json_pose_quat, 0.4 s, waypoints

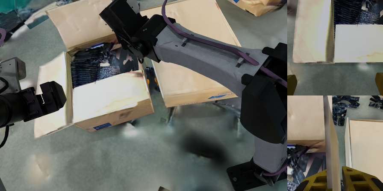R 473 3 239, 80 1 -59, 1 -100 0, 7. L 277 271 318, 50 -1 -87, 1 -100 1, 94. Camera 12 -3 720, 44 6 -90, -25 -95 -19
{"right": {"position": [0.473, 0.003, 0.239], "rotation": [0.004, -0.893, -0.004, -0.450], "gripper": 0.007}, "left": {"position": [0.277, 0.271, 0.318], "rotation": [0.005, 0.966, 0.006, 0.259], "gripper": 0.094}}

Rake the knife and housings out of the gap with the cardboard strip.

{"right": {"position": [0.459, 0.001, 0.242], "rotation": [-0.002, -0.900, -0.012, -0.437], "gripper": 0.000}}
